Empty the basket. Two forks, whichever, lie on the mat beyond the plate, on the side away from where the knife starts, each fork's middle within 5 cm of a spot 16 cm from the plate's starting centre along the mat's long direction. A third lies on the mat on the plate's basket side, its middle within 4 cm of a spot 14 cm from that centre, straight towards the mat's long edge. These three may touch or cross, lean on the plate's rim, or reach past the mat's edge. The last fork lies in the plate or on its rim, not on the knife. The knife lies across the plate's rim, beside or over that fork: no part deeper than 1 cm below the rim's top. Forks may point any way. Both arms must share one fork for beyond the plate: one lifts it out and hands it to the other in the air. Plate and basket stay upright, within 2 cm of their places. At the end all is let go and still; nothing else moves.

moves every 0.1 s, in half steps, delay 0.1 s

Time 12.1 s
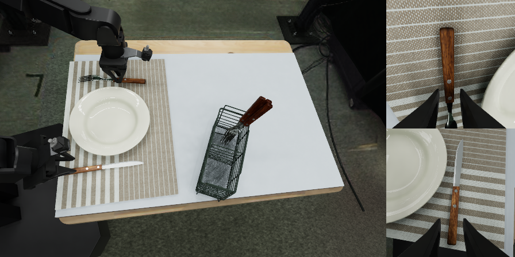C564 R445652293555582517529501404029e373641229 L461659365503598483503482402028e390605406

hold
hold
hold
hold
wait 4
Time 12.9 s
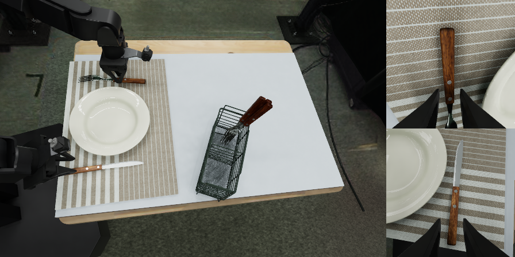C564 R445652293555582517529501404029e373641228 L461659364503598483503483402028e390604406

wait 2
R512518498500498500500 L499464502
R524536499500494500500 L501428503499500497500
R525540497 L545404486497502475500
R518530499 L577400471494502457500e529458514
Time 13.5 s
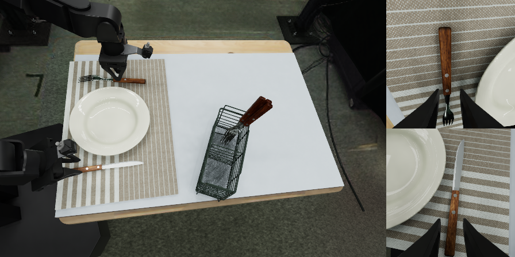C564 R449656292556581518531500405029e376641227 L464651363506598483503482402028e393602406

R510524506 L598416455492498449500e537470500
R513524505 L602426446496502447500
R507516503 L600444428491504449500
R502508501 L602446429488502450500
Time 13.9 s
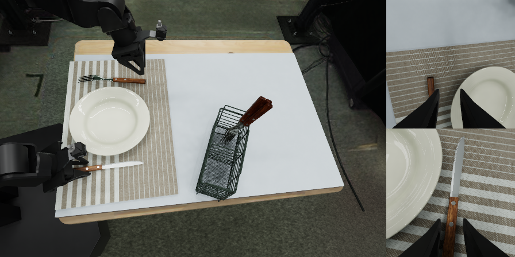C564 R451660293555581518531500405029e378641226 L487635354544587479496479402028e400599403

R497502501501500503471 L601450442488498450500
R497502501501500503471 L603456453489494452500
R500494496502500501486 L600462450488496454500
R502488490502500501490 L603462449488496454500
